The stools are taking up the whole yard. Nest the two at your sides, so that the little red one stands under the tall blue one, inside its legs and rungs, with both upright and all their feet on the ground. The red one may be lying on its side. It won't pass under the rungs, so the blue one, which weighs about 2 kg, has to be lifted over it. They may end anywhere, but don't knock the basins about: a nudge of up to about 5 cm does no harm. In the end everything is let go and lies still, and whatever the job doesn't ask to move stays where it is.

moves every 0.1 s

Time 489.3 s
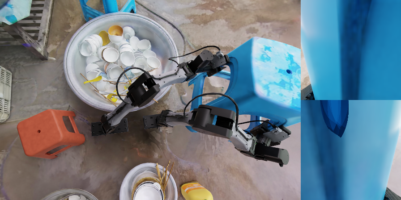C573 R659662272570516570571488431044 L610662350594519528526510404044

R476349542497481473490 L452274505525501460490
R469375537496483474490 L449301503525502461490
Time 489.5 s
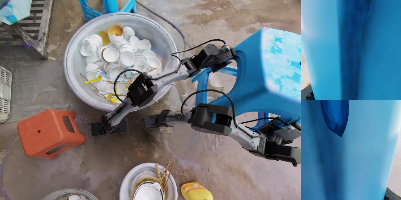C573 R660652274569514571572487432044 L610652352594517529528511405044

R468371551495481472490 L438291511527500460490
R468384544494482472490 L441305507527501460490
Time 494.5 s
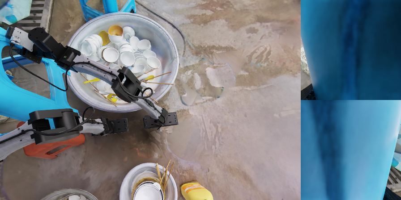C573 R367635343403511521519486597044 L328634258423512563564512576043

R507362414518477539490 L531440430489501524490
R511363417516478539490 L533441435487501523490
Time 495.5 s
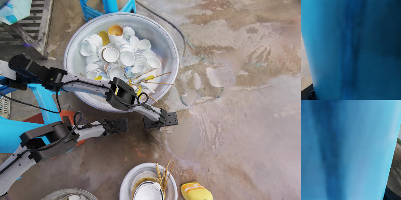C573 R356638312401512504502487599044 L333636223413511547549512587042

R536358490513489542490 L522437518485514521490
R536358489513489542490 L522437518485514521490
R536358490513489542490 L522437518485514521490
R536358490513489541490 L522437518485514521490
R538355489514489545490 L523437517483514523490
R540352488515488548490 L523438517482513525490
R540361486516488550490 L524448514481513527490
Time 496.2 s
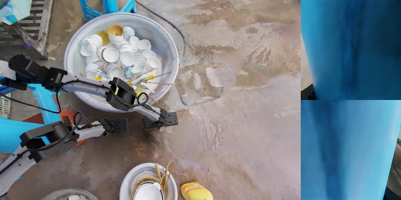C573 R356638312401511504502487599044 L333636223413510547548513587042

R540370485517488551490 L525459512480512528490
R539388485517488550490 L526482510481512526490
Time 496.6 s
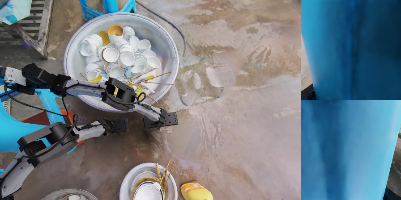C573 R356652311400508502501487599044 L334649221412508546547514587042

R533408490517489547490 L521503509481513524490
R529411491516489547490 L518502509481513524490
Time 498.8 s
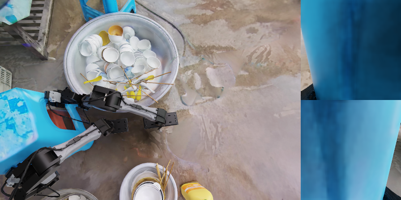C573 R357711311400509502501486599044 L335709220412507546547513588042

R495462503502493510490 L500485504497506502490
R495474503500494506490 L500490504499505500490
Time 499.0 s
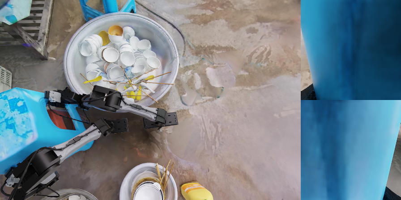C573 R357711311400509503501486599044 L335709221412507546547513587042

R496486503499495501490 L500494503501504497490
R497496502498495498490 L500496504502504496490
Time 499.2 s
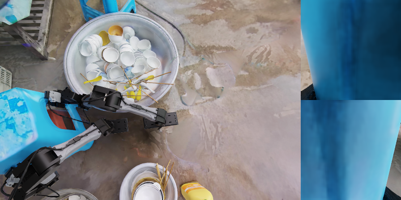C573 R357711311400509503501486599044 L335709221412507546547513587042

R499506501497495495490 L500499506503503495490
R499505501497495495490 L501499506503503495490
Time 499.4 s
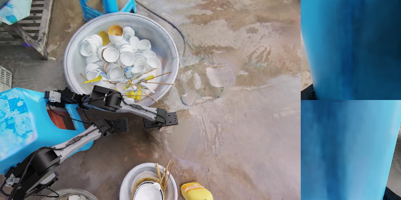C573 R357711311400509503502486599044 L335709221412508546547513587042

R499505501497495495490 L501499505503503495490
R499505501497495495490 L501499506503503495490
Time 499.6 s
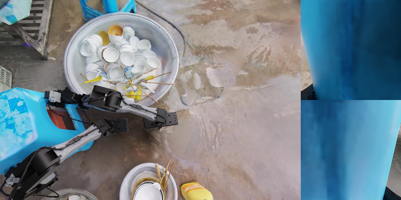C573 R357711311400509503502486599044 L335709221412508546547513587042

R499505501497495495490 L501499506503503495490
R499505501497495495490 L501499506503503495490
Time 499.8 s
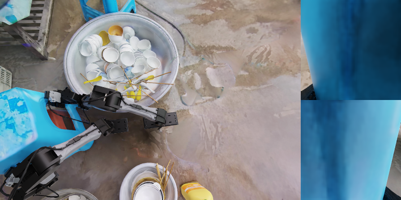C573 R357711311400509503502486599044 L335709221412508546547514587042

R499505501497495495490 L501499505503503495490
R499505501497495496490 L501499505504503495490
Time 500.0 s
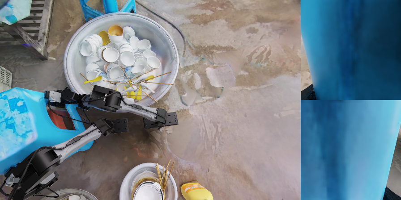C573 R357711311400509503502486599044 L335709221412508546547514587042

R499505501497495495490 L502499505504503495490
R499503500498497497540 L501499503502502497540
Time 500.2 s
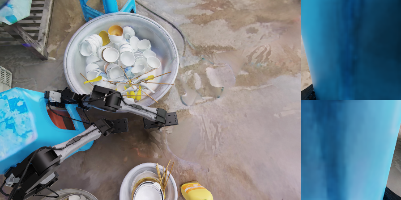C573 R357711311400509503501487599047 L335709221412508546547513587045

R499501500499499499540 L500499501501501499540
R499499501500499500540 L501499501501501499540
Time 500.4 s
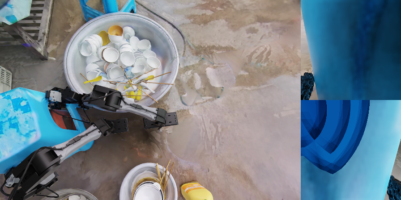C573 R358713311401511502500487599084 L335710221412509547548512587081

R498492501500500502513 L500498502500500499514
R503487500501500504508 L504499500500500498509
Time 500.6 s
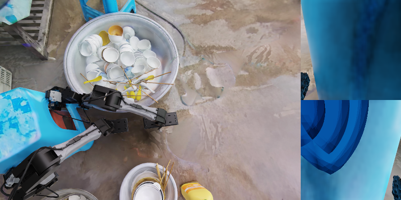C573 R358713311401511502500487599092 L335710221412509547548512587091

R508482500501499505500 L508499499
R524477500501499505500 L520495494500498496500
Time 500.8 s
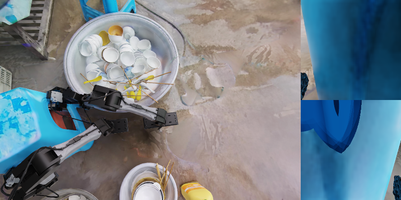C573 R360716310401514501499488599093 L335710221412509547548512587092

R536466501501500505500 L530491488500496494500
R542449502502500507500 L543481482499494494500
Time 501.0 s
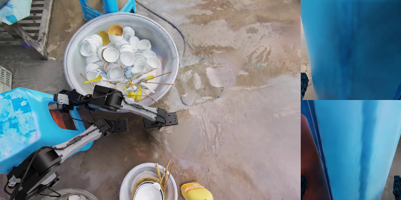C573 R368722308402521500497490599093 L339711220412513545547509588092

R539430507503501512500 L550469473497491496500
R528428511503502514500 L548465473496492498500
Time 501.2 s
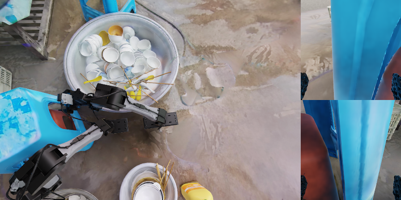C573 R375717308402521500497490599093 L346707214409515539541510591092

R519440512503502513500 L544469479497493499500
R509455509503501511500 L533478489498497499500
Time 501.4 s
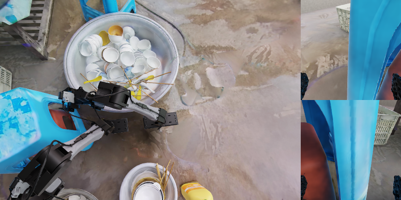C573 R378712309402518500498489599093 L351702208407516534536513592092

R504465506502501509500 L525485498500499499500
R500466506502501509500 L517489504
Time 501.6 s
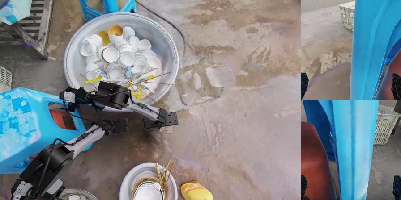C573 R379712309402518500498490599093 L354702206407518532534513593092

R499465507502501509500 L512489507
R499464507502501509500 L511489508
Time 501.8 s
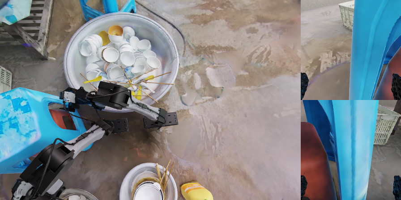C573 R379712309402518500498490599093 L354702207407518532534513593092

R499465507502501509500 L510488507
R499465507502501509500 L510487507
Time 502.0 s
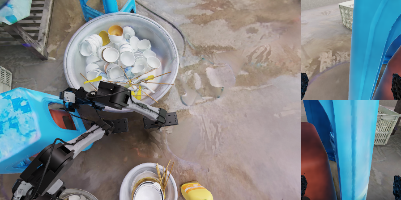C573 R379712309402518500498490599093 L354702207407518532534513593092

R499465507502501509500 L510487507
R499465507502501509500 L510487506
R499465507502501509500 L510487506
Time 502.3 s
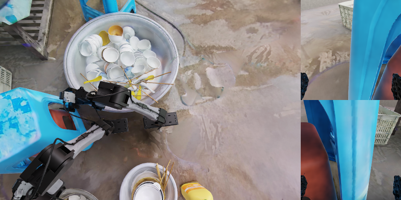C573 R379712309402518500498489599093 L354702207407518532534512593092

R499465507502502509500 L509487506
R499468507502502508500 L509487506
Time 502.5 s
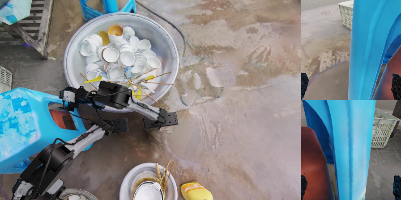C573 R379708309401514500498489599093 L354702207407518532534512593092

R499476505502501506500 L509487506
R500487503501501503500 L509487506
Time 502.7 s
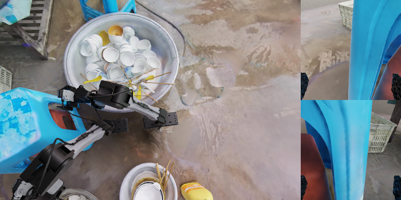C573 R378706310401512500499488599093 L354702207407518532534512593092

R500492503 L509487506
R500492503 L508488505
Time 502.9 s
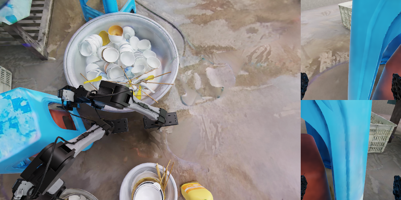C573 R378705310401512500499488599093 L355700207407518532534513593092

R500492503 L506492505
R500492503 L503497504
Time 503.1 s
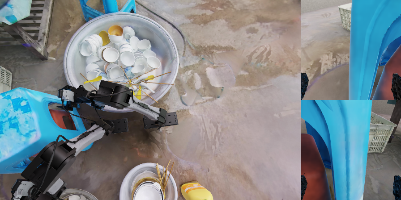C573 R378705310401512500499488599093 L356699207407517532535514593092

R500492503 L502500504
R500492503 L502500503
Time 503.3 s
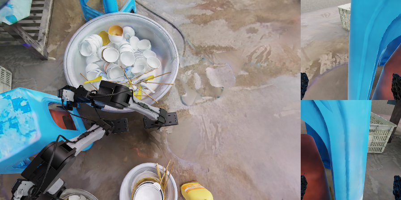C573 R378705310401512500499488599093 L356699208407517533535514593092

R500494502 L502500503
R501497502 L501500503
